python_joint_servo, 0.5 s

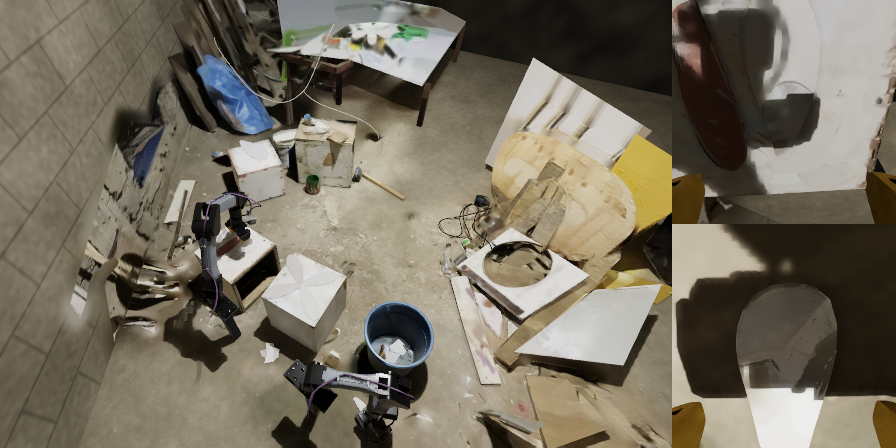R joints -60 176 67 18 0 46, 131 -500 31, 0 2 -100, -96 27 1, 82. L joints 30 116 84 -65 -4 33, 293 465 430, -13 0 -99, -5 -100 1, 78. Camera -231 -598 1770, 51 41 -76, 63 -77 0
right.servo_j([-1.042, 3.079, 1.173, 0.318, -0.003, 0.804])
right.gripper.move(0.082)
left.servo_j([0.529, 2.018, 1.471, -1.140, -0.067, 0.577])
left.gripper.move(0.078)

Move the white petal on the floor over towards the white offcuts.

right.servo_j([-1.049, 3.162, 1.260, 0.317, -0.011, 0.794])
left.gripper.move(0.079)
